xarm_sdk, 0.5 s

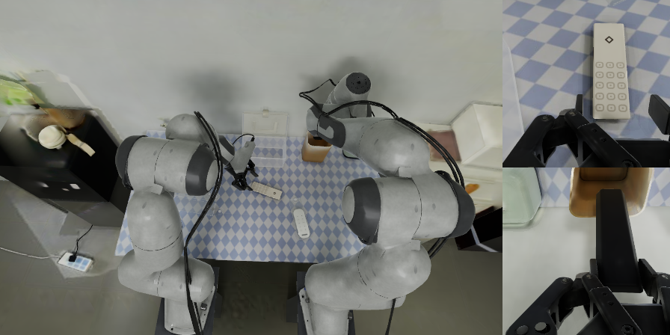R 638 -248 269, 42 0 -91, 0 100 0, 46. L 430 34 46, -19 -61 -77, -95 30 0, 69. Camera -93 23 1136, 48 2 -88, 5 -100 1
right.set_servo_cartesian([637.7, -247.6, 269.1, 180.0, 24.6, 179.8])
right.set_gripper_position(445)
left.set_servo_cartesian([430.2, 33.7, 45.6, -179.8, -40.0, -107.7])
left.set_gripper_position(668)

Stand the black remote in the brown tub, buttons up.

right.set_servo_cartesian([636.9, -248.4, 189.9, 180.0, 24.6, 179.7])
right.set_gripper_position(57)
left.set_servo_cartesian([430.2, 33.7, 45.6, -180.0, -39.9, -107.6])
left.set_gripper_position(674)
